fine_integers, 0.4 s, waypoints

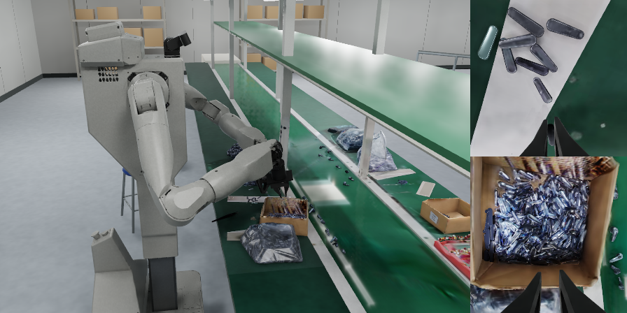R 512 -251 152, 25 16 -95, 96 -20 22, 16. L 494 52 29, 0 0 -100, -24 97 0, 6. Camera 111 -1745 875, 13 93 -34, 99 -14 0
51207,-25129,15154,23624,19639,4685,1587,49443,5234,2893,3783,-31143,46,608

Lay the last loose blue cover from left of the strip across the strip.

51192,-25137,15137,23631,19636,4675,1546,51643,2247,2499,13409,-27865,450,169
